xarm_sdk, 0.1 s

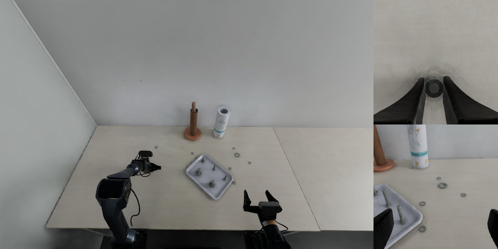R 180 -292 175, 97 -1 -24, -1 -100 -3, 100. L 384 276 22, 38 -3 -93, -5 -100 1, 18. Camera -61 43 952, 66 0 -75, 0 -100 0
right.set_servo_cartesian([180.3, -292.3, 174.8, -173.7, -76.0, -6.7])
right.set_gripper_position(850)
left.set_servo_cartesian([383.8, 276.5, 21.9, 179.4, -22.3, -2.6])
left.set_gripper_position(157)

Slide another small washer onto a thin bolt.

right.set_servo_cartesian([180.3, -292.3, 174.8, -173.9, -76.1, -6.6])
left.set_servo_cartesian([425.9, 230.3, 57.1, 179.5, -22.9, -8.5])
left.set_gripper_position(129)
